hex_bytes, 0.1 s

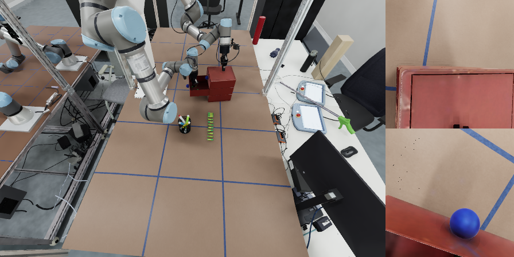R 7 913 1088, 4 99 10, -44 -7 89, 13. L 236 777 1108, 4 90 -43, 9 -43 -90, 8. Camera 1009, 0 82 58, 100 0 0

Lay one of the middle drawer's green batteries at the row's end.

7FA7FE7E3800800800FFD800800800800800800E9C
